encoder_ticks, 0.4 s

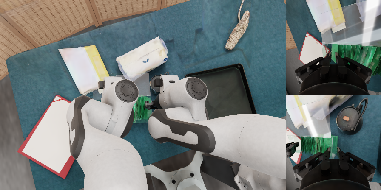R joints 46 12 -5 -143 54 165 -41, 398 69 88, 8 32 -94, -23 -92 -33, 24. L joints -32 5 29 -147 37 151 -67, 451 262 103, 8 33 -94, -23 -91 -34, 15. Camera 284 155 1022, 19 -6 -98, -32 -95 0
2572,2185,1988,425,2658,3925,1585,24,1682,2107,2379,370,2468,3761,1284,15

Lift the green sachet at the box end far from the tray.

2555,2173,1988,409,2679,3921,1548,24,1678,2107,2367,369,2467,3758,1273,15
